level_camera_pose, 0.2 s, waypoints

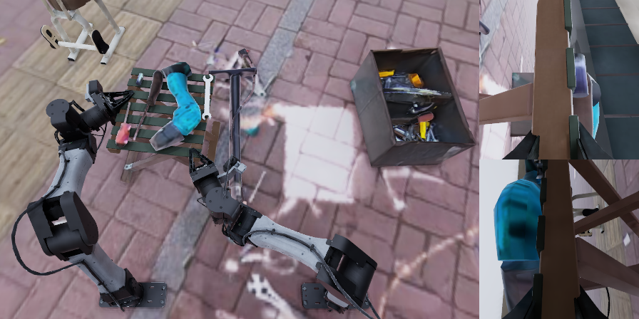R -125 703 327, -44 -1 90, -1 100 1, 21. L -325 700 515, 78 0 62, 0 -100 -1, 21. Camera 992, -1 91 41, 100 1 0
R469676332456499590499600501021 L419675379578500562500400499021

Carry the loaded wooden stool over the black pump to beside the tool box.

R470665331456494589494600504010 L420666378578497562502400492011
